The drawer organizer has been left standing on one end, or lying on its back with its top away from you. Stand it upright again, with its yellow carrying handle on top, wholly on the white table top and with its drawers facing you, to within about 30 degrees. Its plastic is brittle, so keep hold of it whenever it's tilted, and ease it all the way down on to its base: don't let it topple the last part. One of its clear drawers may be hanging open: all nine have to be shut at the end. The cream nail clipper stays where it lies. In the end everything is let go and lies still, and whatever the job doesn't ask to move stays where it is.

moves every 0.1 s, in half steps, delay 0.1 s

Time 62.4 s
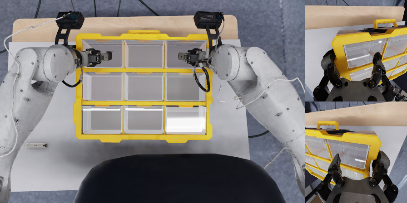C581 R530742324469587538595529511099e597689237 L458742324531587538595471489099e406687228

R460438501521492508500 L538438503523506492500
R461436505523492508500 L538438507523506492500
R461436507523492508500 L538438507523506494500
R461438507523492508500 L535438509525506494500
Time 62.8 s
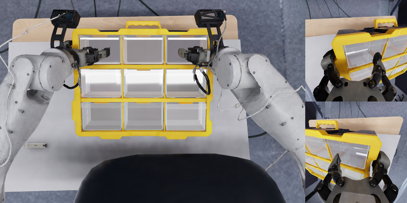C581 R530733327468581550595527516099e600689235 L457733326530581550595473486099e403687223

R461438507523492508500 L535438509525508492500
R459438505524490506500 L542434505529508492500e500508476
R467440505526492506500 L550426504533508493500
R458440495527490508500e500512478 L539442491527508492500
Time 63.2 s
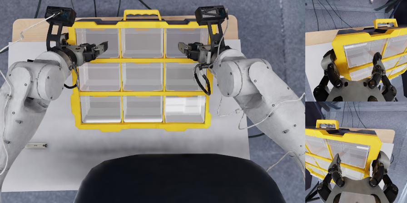C581 R527724330466572561594525522099e601689232 L455728328528576559596476484098e402687219

R467450485526494504500 L561418485541510491500e498512452
R466448473530494506500 L559426469537510491500
R456448452527488508500 L542448457529508492500
R462460427525488508500 L541454435529510494500
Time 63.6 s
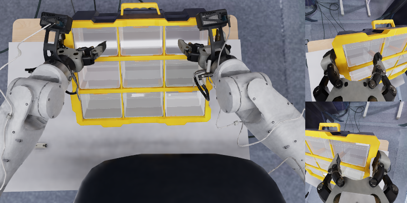C581 R528717327468559574595519526100e604690225 L456718325528560575596481480100e399687209

R464462417528490506500 L542456423531510494500
R465468409526490506500 L543460415529510492500
R465472407526490506500 L541466413527512494500
R466482429515490507500 L539476437517512493500
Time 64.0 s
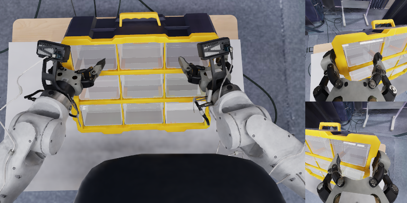C581 R529712314468544584595513529100e610688213 L457713312528544585596486476100e395684193

R466486429513488507500 L537480437517510493500e499482438
R468486417518488505500 L536478423522510496500
R470490425514490505500 L537482433516512495500
R470494423514490505500e506490444 L538486431514512495500
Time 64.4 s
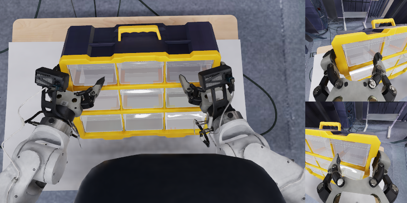C581 R528710304467533589594510531100e614685203 L457711302528534590596490474100e394679180

R473496414518490505500e507486434 L536486421520512496500
R474498428511490507500 L535490433517512493500
R474502428510490505500 L535494433515510493500
R477504416516490503500 L534496420518510495500
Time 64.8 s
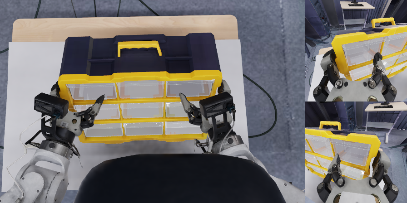C581 R529710293467522592594506533100e616682193 L457711291529522593596494472100e393673171

R477506432510490505500 L533498438512510497500
R479508436510492505500 L531502440512510495500e513484465
R480510426516492503490e494490453 L530502430518510495500e517482459
R482514420516492503490e490490449 L528508424518510495500
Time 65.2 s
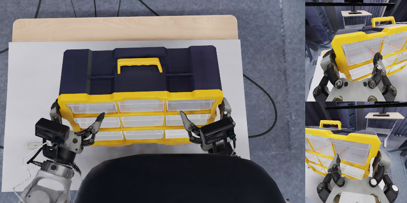C581 R529711281466510593594502534100e617679187 L457712279529511595596498471101e394669165

R482516428514492505504 L528510430516510497500
R484510455508492503500 L528504454510508497500
R481510458506494502500 L527504460508508495500
R483512457508494503500 L525506458510508497500
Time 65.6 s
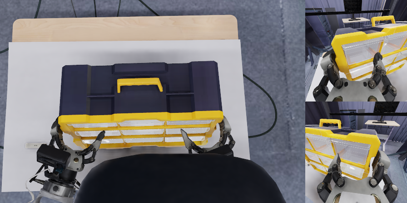C581 R529713273465502594594499535099e615678181 L457714271530502595595501470101e397667160

R483510461506494502500 L525506464506508496500
R483510467506492502500 L526504470506506496500
R482510469506494502500 L526504470506506496500
R482510470504494502500e486502479 L524506470504508496500
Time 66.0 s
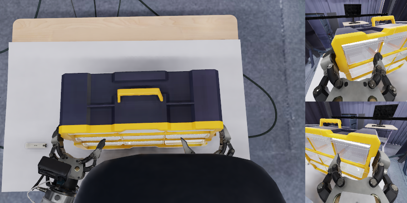C581 R529715268465496593594497535099e614678178 L457715266530496595595503470101e398667159

R482506476500494502500e489500481 L524502478502508498500
R486506479500494504500 L524502478502508498500
R488506477502494502500 L524502476504508496500
R488506479502494502500 L524502478504508496500
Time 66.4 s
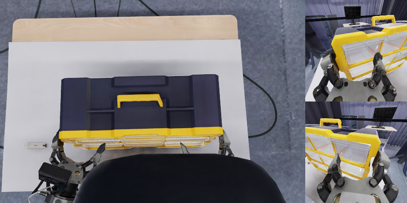C581 R529716265464494593593496536100e612678176 L457716264531494595595504470101e399668158

R485504481 L526502480504506496500
R483504481502496502500 L526500482502506496500
R483502485 L525500486500506498500
R483500487 L523498488500506498500
